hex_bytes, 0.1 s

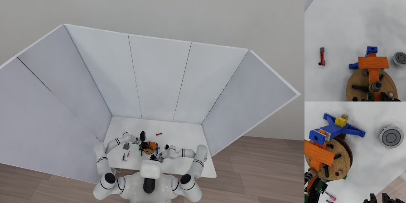R -32 1210 263, -52 86 -1, 43 25 -87, 19. L -79 1207 404, 48 88 4, 9 0 -100, 20. Camera 1334, -1 77 63, 100 2 0

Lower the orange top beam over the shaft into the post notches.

81F8087D87D58467140E67FC8007FE800800800FFF
